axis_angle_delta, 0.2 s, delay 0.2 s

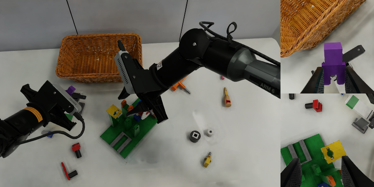R 264 24 199, -9 66 -75, 91 36 21, 41. L 340 205 131, 74 -32 -59, -59 -72 -36, 21. Camera -1 15 684, 52 -4 -85, -9 -100 0

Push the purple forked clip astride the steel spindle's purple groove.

right position: -0.2 0.5 -0.3; rotation: -0.28 -0.04 0.96 3.4; gripper: 4.0
left position: -2.8 -5.3 1.3; rotation: -0.45 -0.22 -0.87 13.4; gripper: 0.0
